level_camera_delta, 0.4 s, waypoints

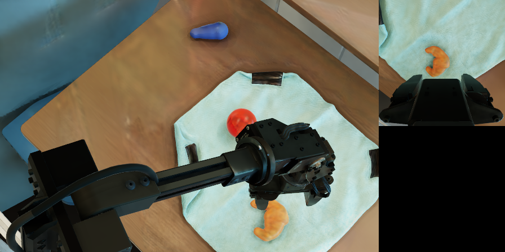R 124 755 244, -1 100 0, 100 1 9, 51. Camera 851, 0 91 41, 100 0 0

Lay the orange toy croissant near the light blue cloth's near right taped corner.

done
